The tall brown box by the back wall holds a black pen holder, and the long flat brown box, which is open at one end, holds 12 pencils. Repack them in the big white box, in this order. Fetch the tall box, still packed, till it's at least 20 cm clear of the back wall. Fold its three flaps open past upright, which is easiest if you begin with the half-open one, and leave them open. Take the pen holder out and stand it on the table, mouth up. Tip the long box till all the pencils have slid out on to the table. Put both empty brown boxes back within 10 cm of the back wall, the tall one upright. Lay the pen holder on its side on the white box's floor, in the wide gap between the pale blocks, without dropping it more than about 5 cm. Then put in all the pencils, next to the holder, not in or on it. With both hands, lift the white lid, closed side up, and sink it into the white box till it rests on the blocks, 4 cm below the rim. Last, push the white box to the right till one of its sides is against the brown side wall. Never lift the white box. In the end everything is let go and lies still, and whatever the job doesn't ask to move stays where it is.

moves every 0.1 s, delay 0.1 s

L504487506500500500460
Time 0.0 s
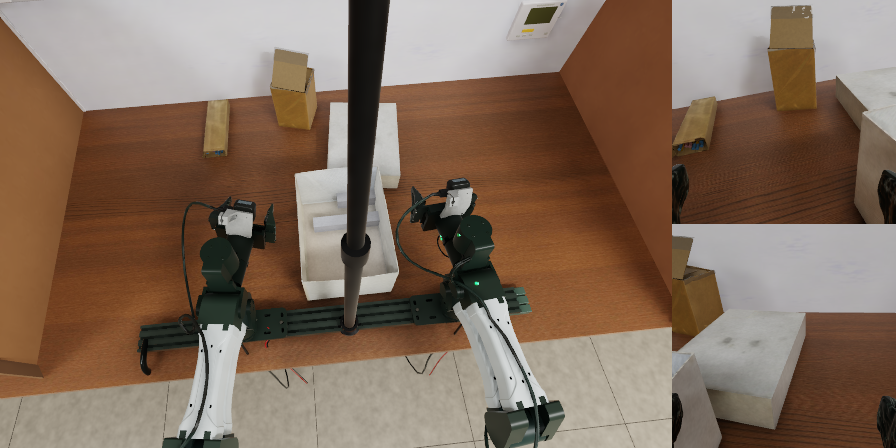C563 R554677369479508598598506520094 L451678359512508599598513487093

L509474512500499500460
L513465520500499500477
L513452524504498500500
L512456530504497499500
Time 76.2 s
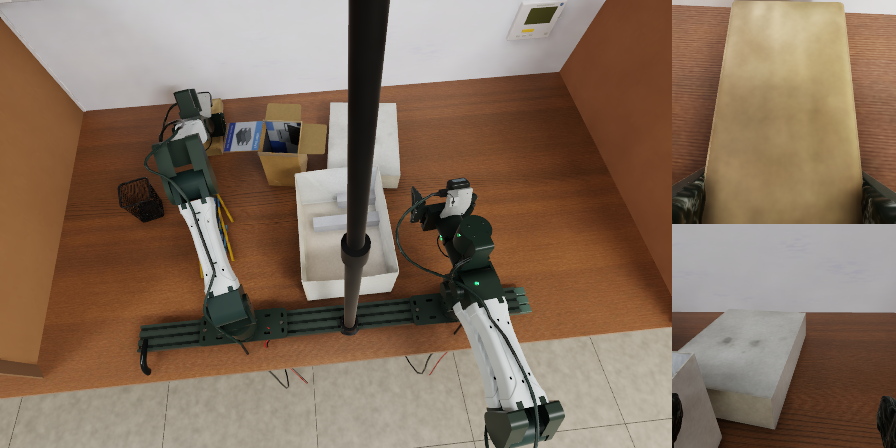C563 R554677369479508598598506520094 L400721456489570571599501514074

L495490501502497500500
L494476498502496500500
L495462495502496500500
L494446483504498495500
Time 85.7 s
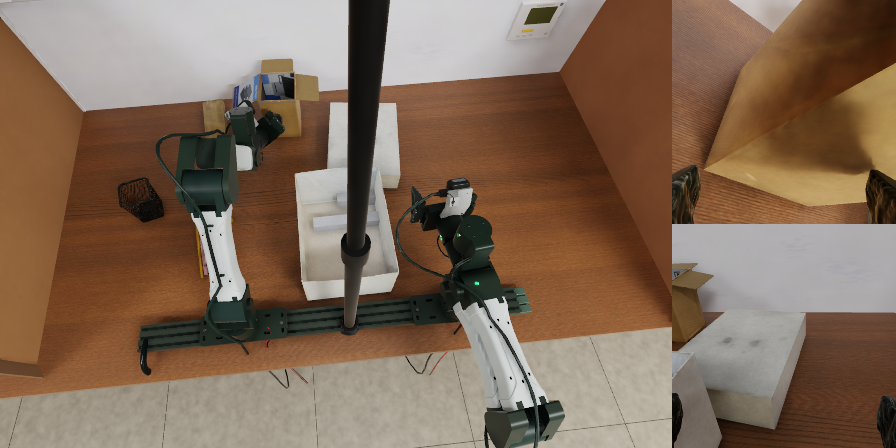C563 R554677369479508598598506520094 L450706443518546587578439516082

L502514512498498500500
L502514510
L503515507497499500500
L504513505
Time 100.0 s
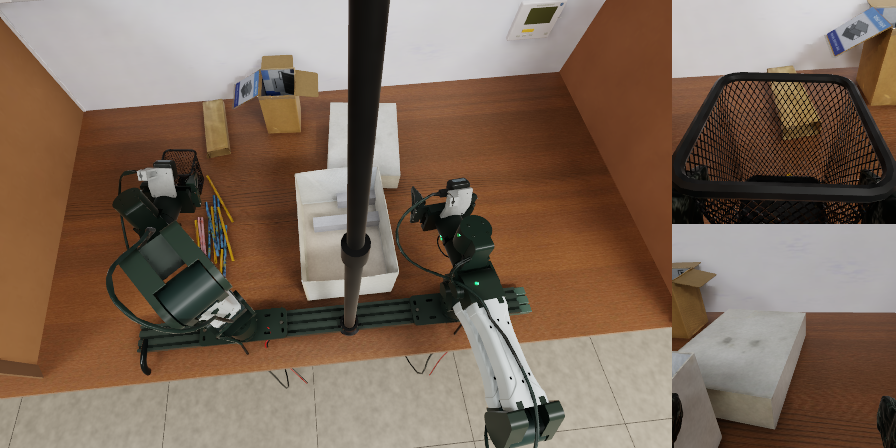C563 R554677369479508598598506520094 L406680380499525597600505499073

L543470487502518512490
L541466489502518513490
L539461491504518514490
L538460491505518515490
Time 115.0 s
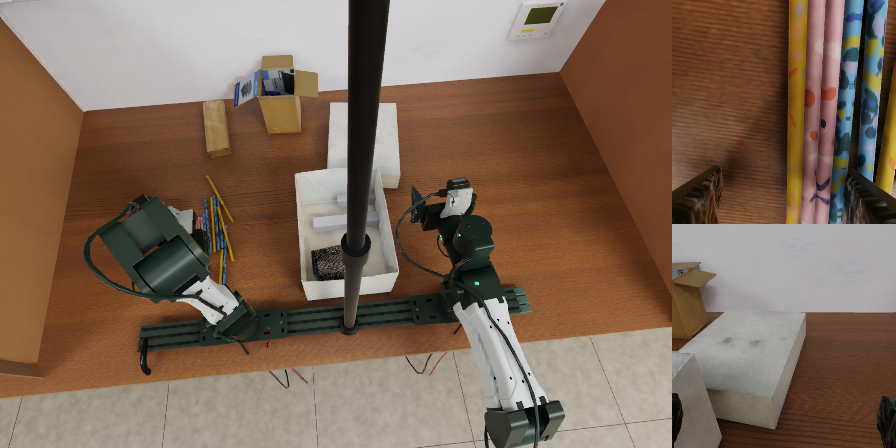C563 R554677369479508598598506520094 L405723346496598519598500522060

L497500515
L498501515
L499501512
L500500500
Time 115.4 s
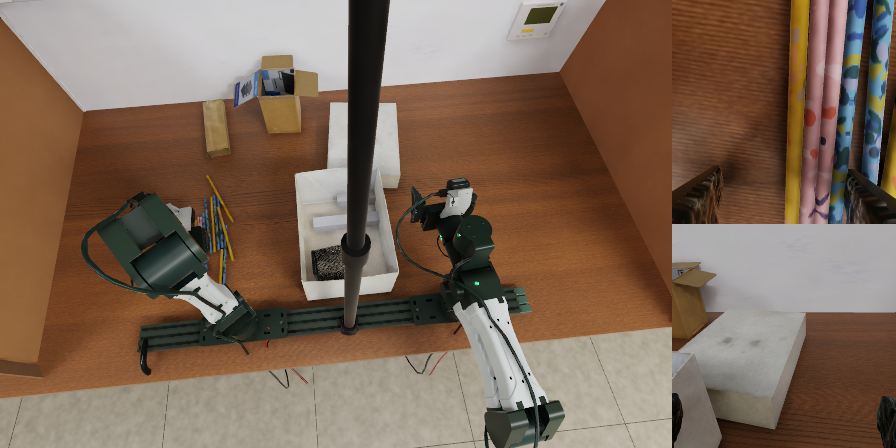C563 R554677369479508598598506520094 L404723348496598520598500522060

L500500500
L501499500
L502498500
L501498500
L501498500500500500492
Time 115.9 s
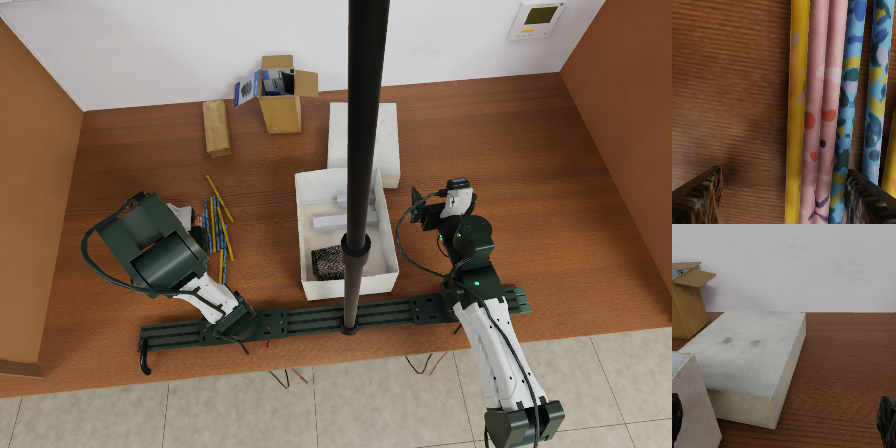C563 R554677369479508598598506520094 L404723348496598520598500522060

L501498500500500500492
L502498500500500500485
L502498500500500500485
L501498500500500500485
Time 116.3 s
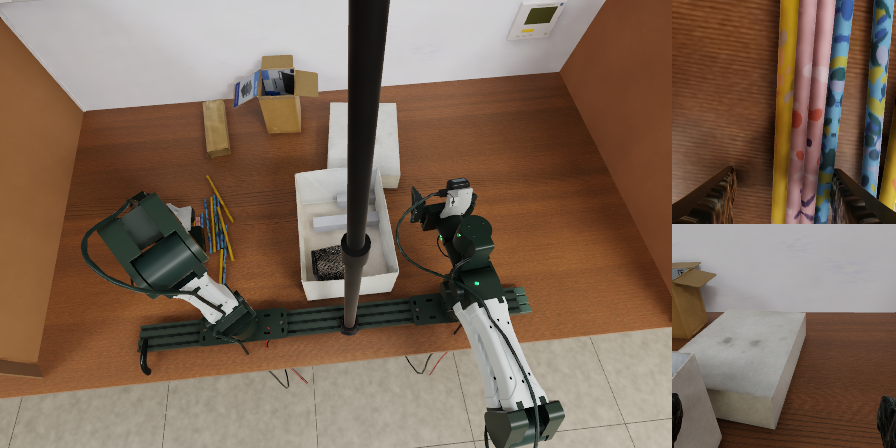C563 R554677369479508598598506520094 L404723348496598520598500522044

L501498500500500500485
L501498500500500500485
L500498500500500500485
L500499500500500500485
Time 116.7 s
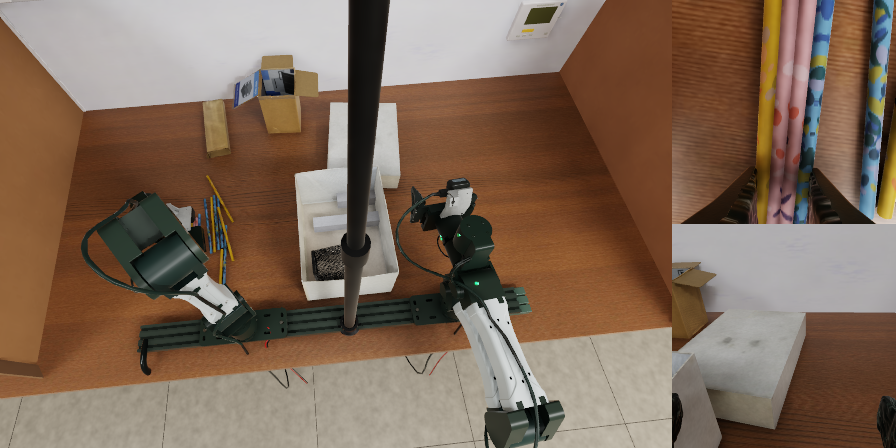C563 R554677369479508598598506520094 L404723348496598520598500522026

L500499500500500500485
L500499500500500500492
L500496500500500500492
L500493500500500500492
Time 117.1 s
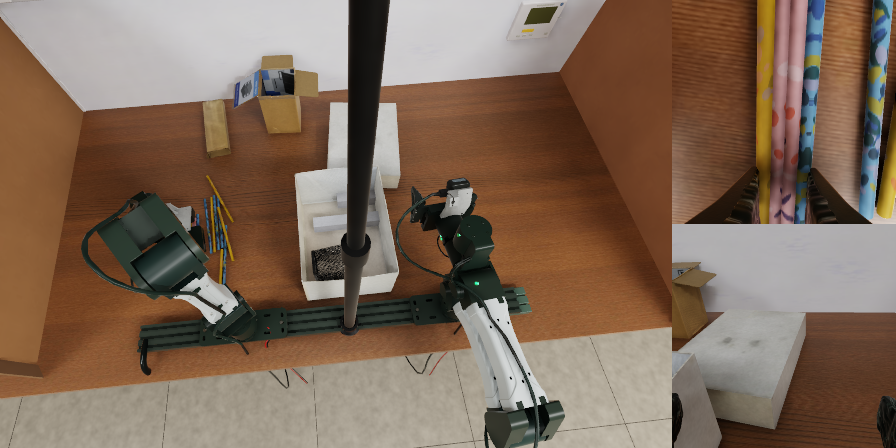C563 R554677369479508598598506520094 L404723348496598520598500522025

L498486502
L496480504
L493481508503500503490
L489484513505500504490
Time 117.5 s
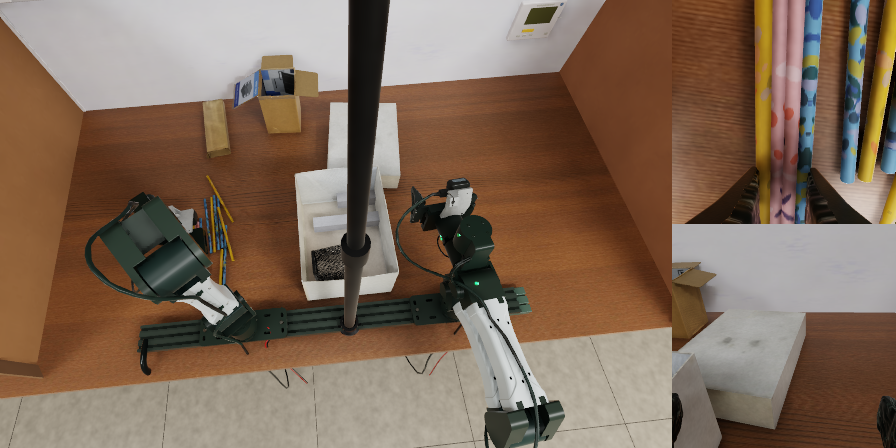C563 R554677369479508598598506520094 L407721345499599516597497522025

L489488512504500504490
L490490511504500503490
L490490511504500503490
L491490511503500503490
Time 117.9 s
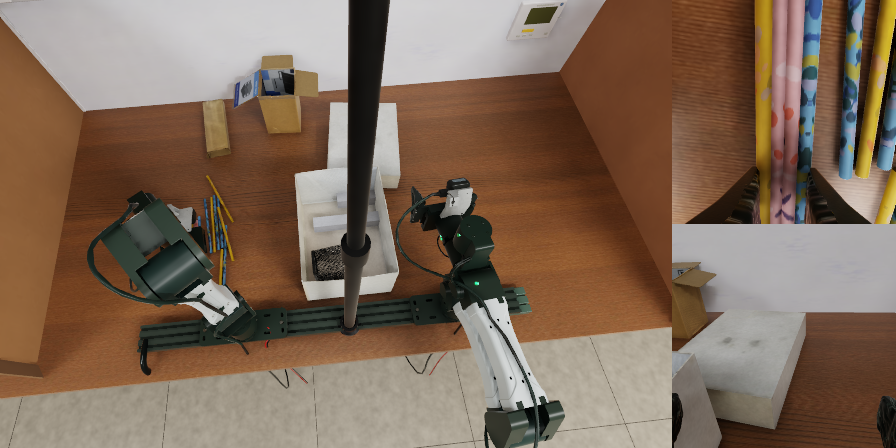C563 R554677369479508598598506520094 L407720346499598517597498522024

L493492509503500503490
L495495505
L498498502
L498499502
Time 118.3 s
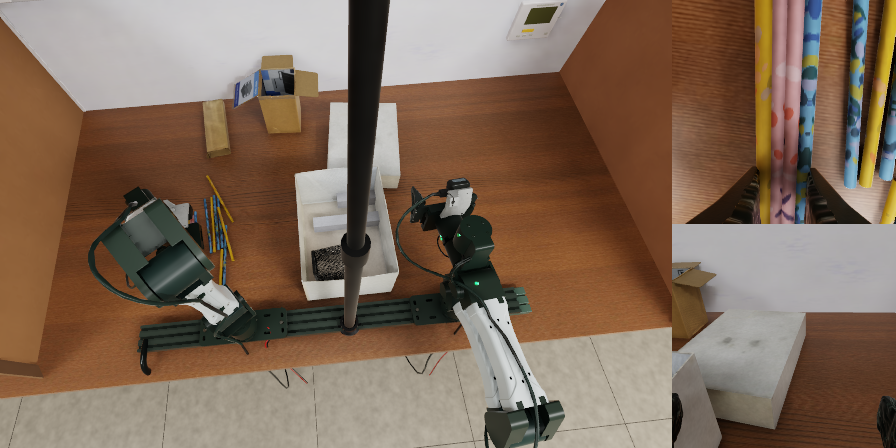C563 R554677369479508598598506520094 L405718348497598520598499522024

L498499501
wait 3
L515484501500508499505
L531469502500515498500
L542456505502522498500
L546454507504524498500
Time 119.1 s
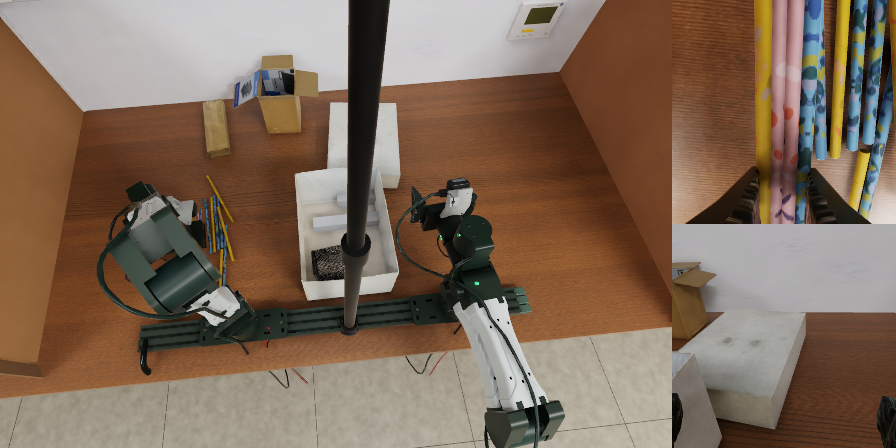C563 R554677369479508598598506520094 L410712347499598518599498514024

L548455506503525498500
L549456505502525497500
L549456505502525497500
L548455505503524497500
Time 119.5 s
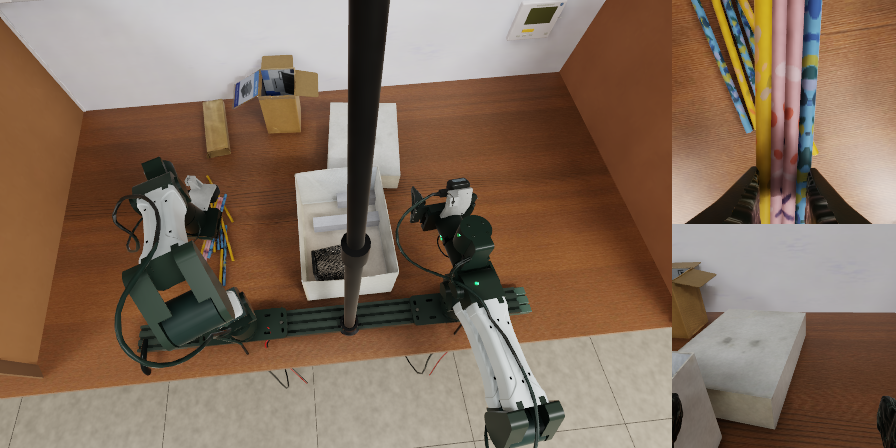C563 R554677369479508598598506520094 L426695349506598520599497488025

L549455505503524498500
L549456504503524499500
L546463503503523500500
L543469502502522500500
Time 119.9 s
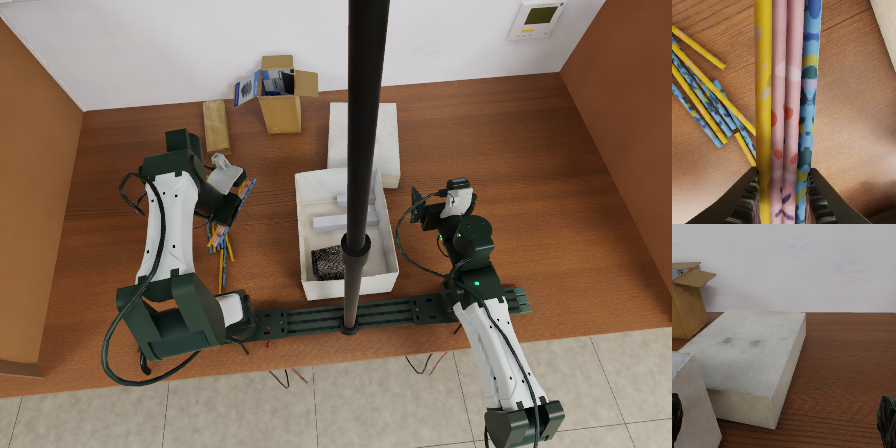C563 R554677369479508598598506520094 L441679351511597521592498461025

L541480500501521501500
L540488500501521501500
L540499499500521501500
L539505499499521502500
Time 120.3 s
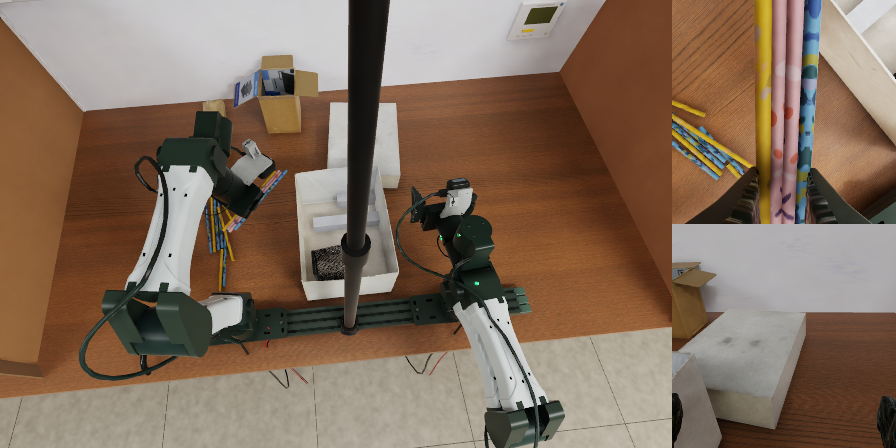C563 R554677369479508598598506520094 L455670352516596523579501439025

L540510501498521502500
L540511503499521502500
L540511503499522501500
L540511502499522500500
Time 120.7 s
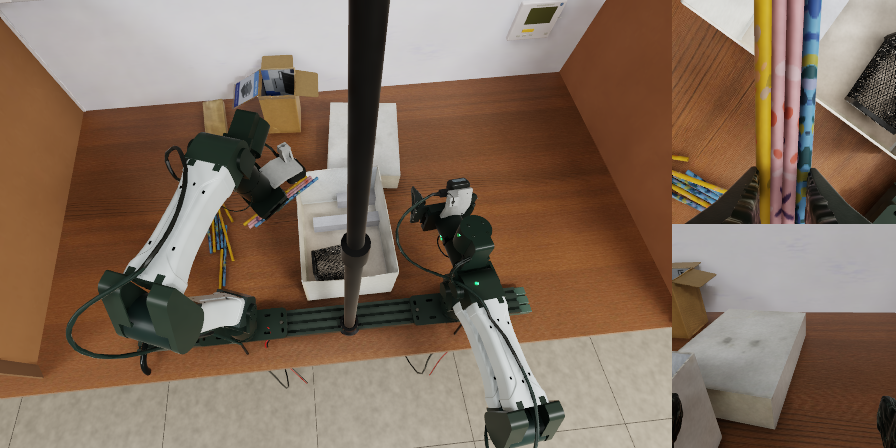C563 R554677369479508598598506520094 L469672352521596520563502422025

L542510502498522500500
L544510501498523499500
L545510500498523498500
L544510499497523498500
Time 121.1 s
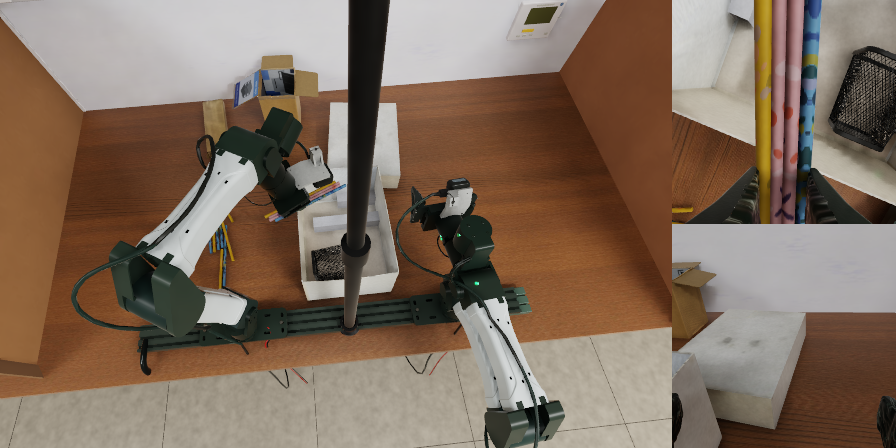C563 R554677369479508598598506520094 L481673354525596516544503410025

L531508498497517499500
L529508499497516499500
L527508499498515498500
L529508499498515498500
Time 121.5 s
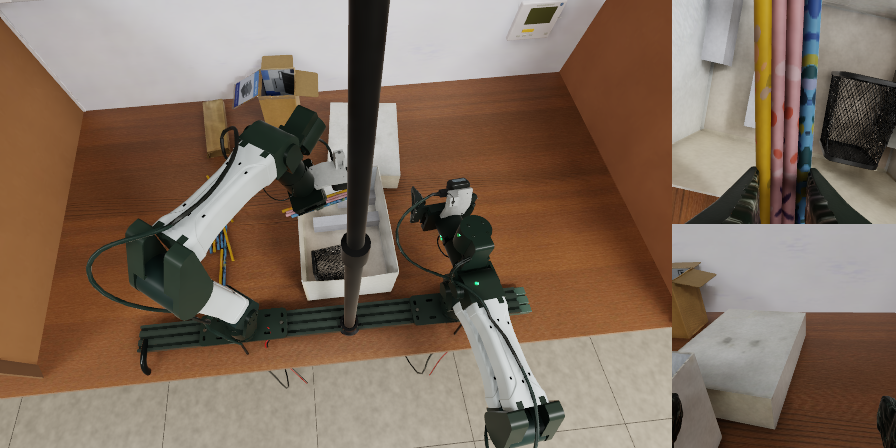C563 R554677369479508598598506520094 L491674354529595511528503404025

L523509497497513499500
L518512498497510499500
L514514498497507499500
L511516497497506500500
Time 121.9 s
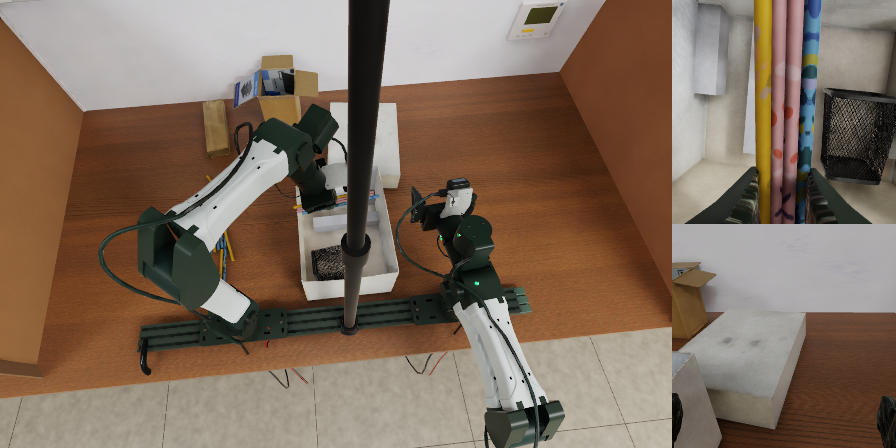C563 R554677369479508598598506520094 L496675355531595508518503402025

L509518495496506501500
L508521494495505501500
L507524493494505502500
L506526492494505502500
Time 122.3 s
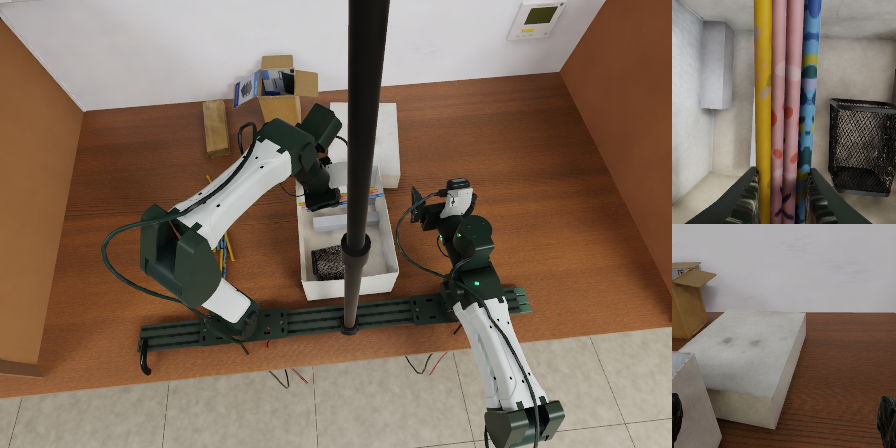C563 R554677369479508598598506520094 L499675357533594510516505401025

L504525491493505503500
L502522490493504503500
L501520490494503503500
L501519490494503503500
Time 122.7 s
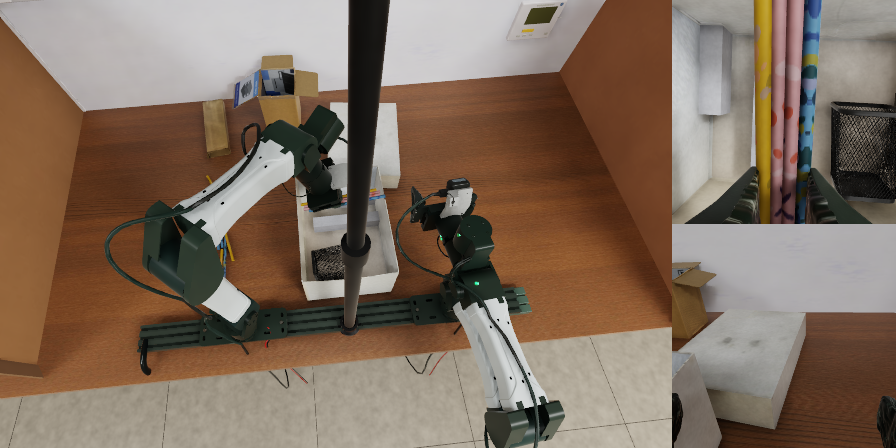C563 R554677369479508598598506520094 L500677357533594509514505401025

L501519490494503503500
L501518491494503502500
L501515493495502502500
L501509495497501501500
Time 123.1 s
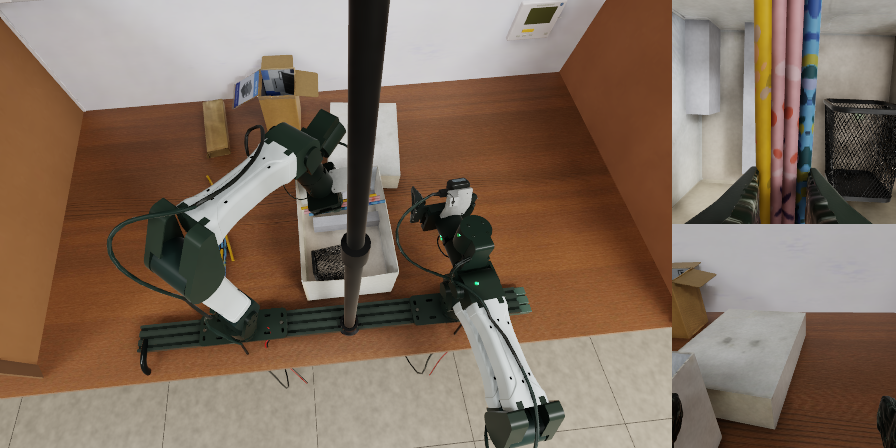C563 R554677369479508598598506520094 L500680355532595505512501401025

L501504497
hold
hold
hold
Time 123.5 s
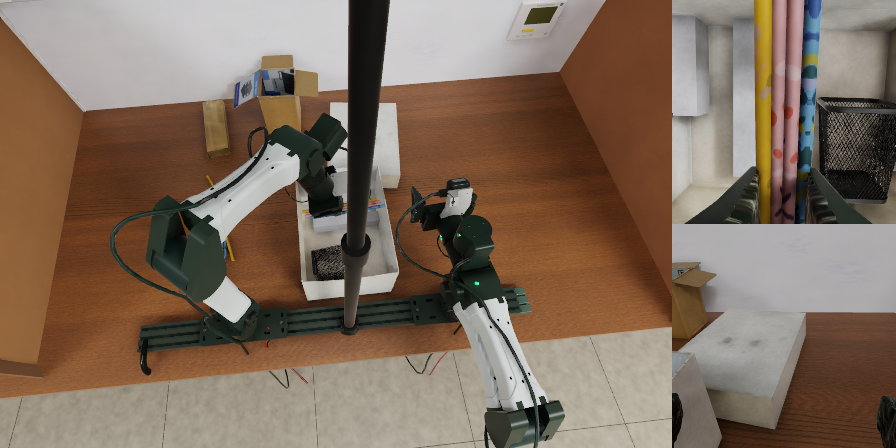C563 R554677369479508598598506520094 L500682354532595503512500401025

hold
L499512500
L497524501
L495533499499500503500
L494534499499500504500
L495535500499500506500
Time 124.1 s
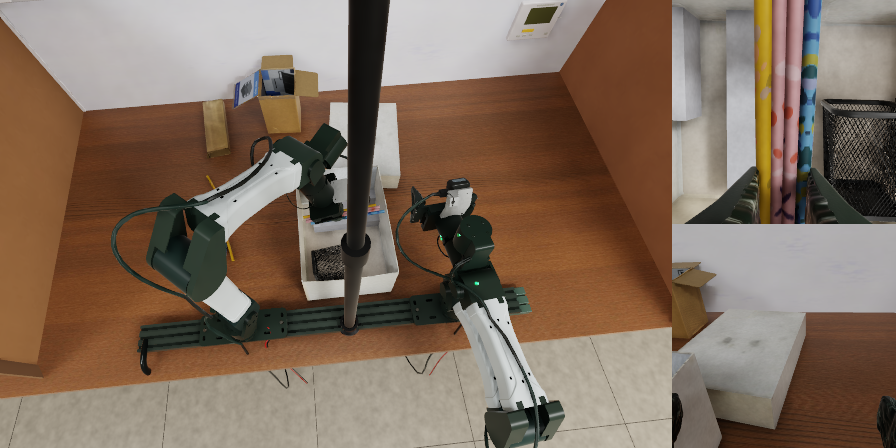C563 R554677369479508598598506520094 L500690354532595503511500401025

L495537500499500508500
L496537501500500509500
L496537501500499508500
L495524502501498506500
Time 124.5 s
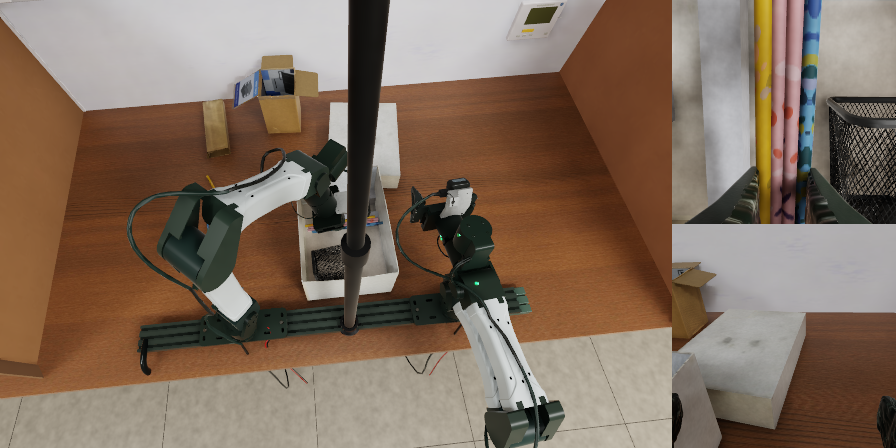C563 R554677369479508598598506520094 L500702354527596501510499400025

L494522502501498506500
L496520503501498504500
L496523502500498504500
L495517501500498504500
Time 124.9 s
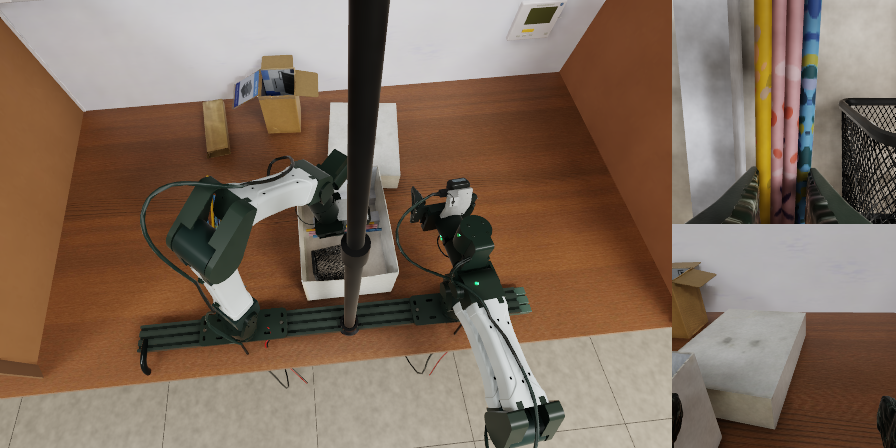C563 R554677369479508598598506520094 L500709354525597501509499400025

L496513501501498504500
L497511502501498503500
L496512502501497503500
L495512502500497503500
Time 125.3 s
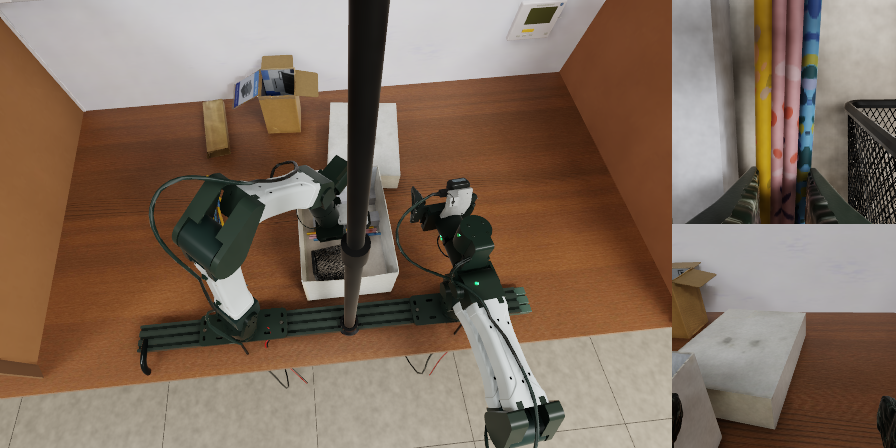C563 R554677369479508598598506520094 L500714354523597501509499400025

L495511502500497503500
L496511502500497503500
L496511502501497503500
L496509502501497503500
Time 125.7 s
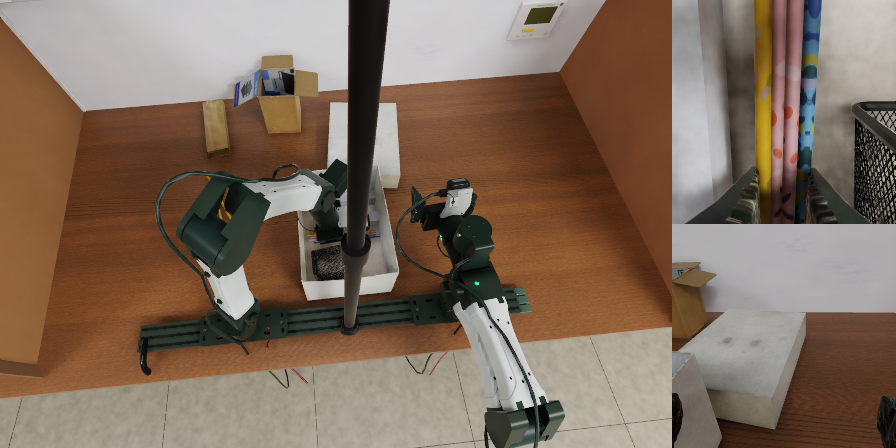C563 R554677369479508598598506520094 L500717354523597501509499400025

L496506502500498503500
L496503502500498503500
L497502503501498502500
L497500503501498502500
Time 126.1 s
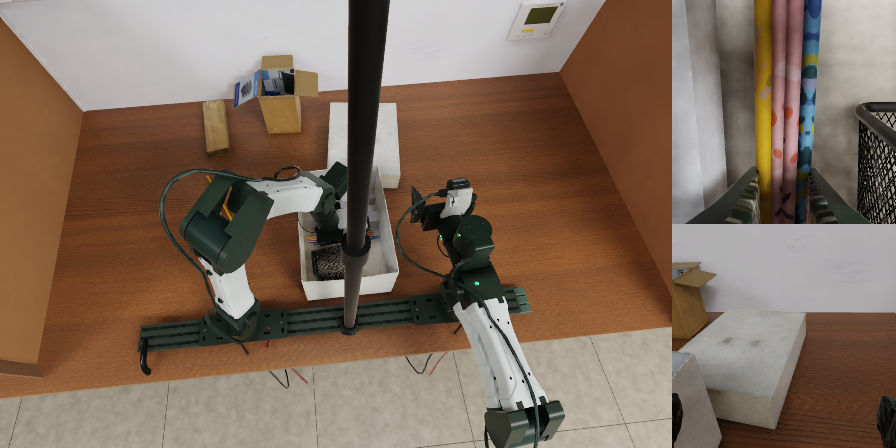C563 R554677369479508598598506520094 L500718353522598501509499400025

L497500503501498502500
L497500503
L498500502
hold
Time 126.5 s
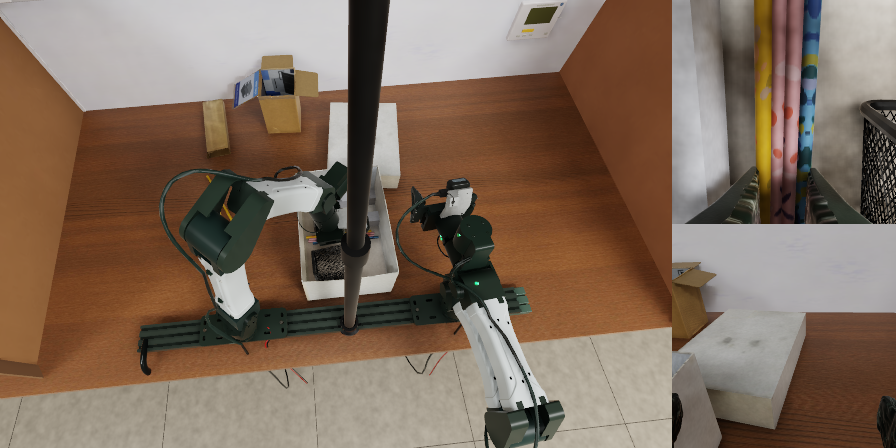C563 R554677369479508598598506520094 L499719354521598502510499401025

hold
hold
hold
L500500500500500500514
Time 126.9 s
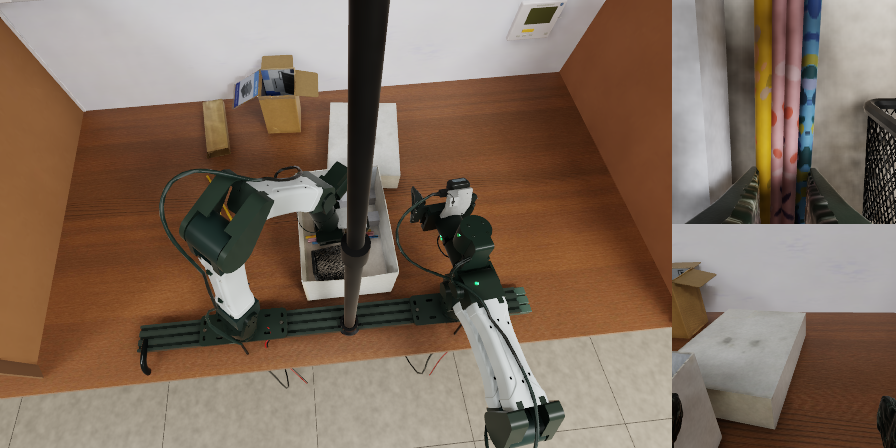C563 R554677369479508598598506520094 L499719354520598502511500401025

L500500500500500500507
hold
hold
hold
